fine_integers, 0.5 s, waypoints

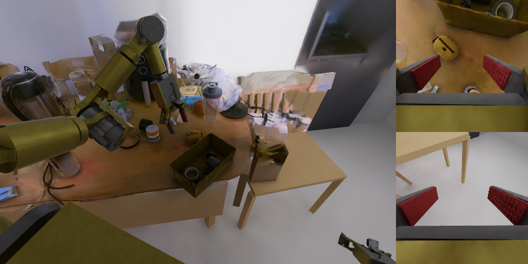R 552 -435 -236, 72 -4 -69, -2 -100 4, 83. L 548 324 95, -4 -29 -96, -99 13 0, 76. Base. Head 24 42. Camera 53 23 578, 68 30 -66, 41 -91 0
55241,-43503,-23563,28538,-14,12150,8300,54777,32358,9457,19177,-21765,2858,7582,0,0,0,4137,7312

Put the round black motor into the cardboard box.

55272,-43417,-23538,28538,4,12163,8300,55962,50915,10244,22793,-20537,1221,7550,-11,-31,-9,4126,7308
